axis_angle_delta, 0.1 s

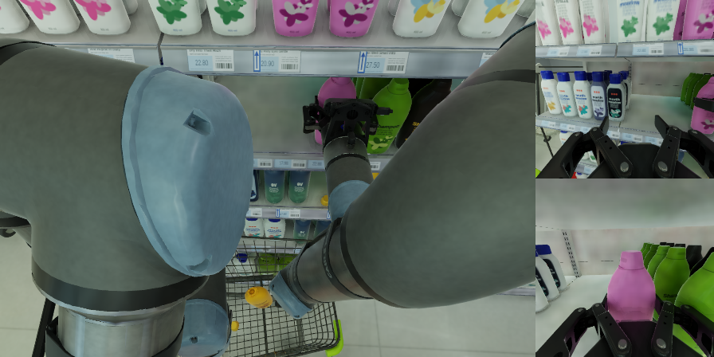R 651 -104 123, 97 0 -24, 0 -100 -1, 79. L 476 155 143, 97 16 -17, 17 -99 3, 88. Camera 132 4 656, 51 4 -86, 5 -100 -2

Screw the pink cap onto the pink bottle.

right position: 0.0 0.0 -0.2; gripper: 3.9
left position: 0.0 2.3 -2.6; rotation: -0.20 -0.62 0.76 0.1; gripper: 8.7
